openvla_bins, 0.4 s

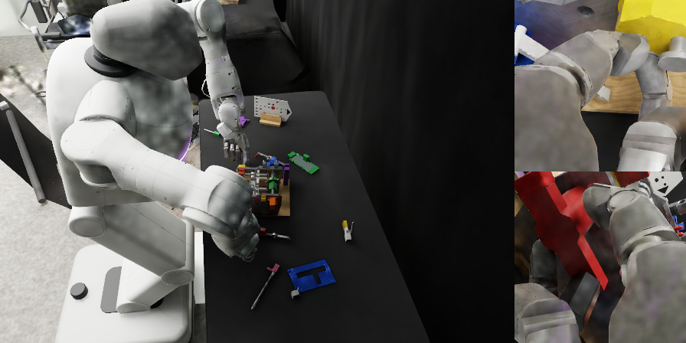R -60 122 1231, -40 -52 76, -31 -70 -64, 32, tips -47 -74 198, -44 -114 198, -24 -78 97, -5 -82 91, 16 -87 80. L -39 -11 1366, 19 86 -48, -24 51 82, 0, tips -38 91 188, -39 95 188, -25 77 99, -5 79 94, 14 83 85. Camera 1058, 0 -69 -73

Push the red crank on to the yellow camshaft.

125 131 126 128 128 128 96 128 128 128 128 128 128 128 128 128 128 128 128 128 128 128 128 128 128 128 128 128 0 128 128 128 128 128 128 128 128 128 128 128 128 128 128 128
